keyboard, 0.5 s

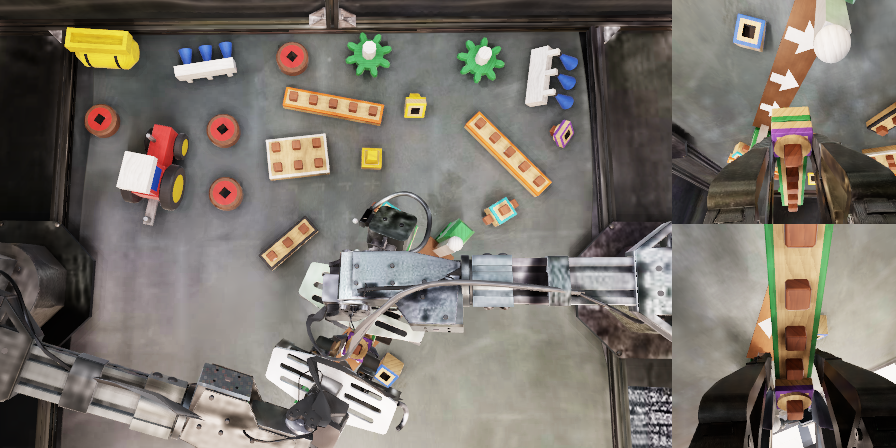R 38 728 -38, 10 97 -23, 91 -18 -38, 31. L 23 719 -72, 27 92 28, -92 16 37, 30. Camera 861, 0 99 12, 100 1 0

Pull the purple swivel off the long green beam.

R> a1 r1 x31 L> a4 r10 j1 x30
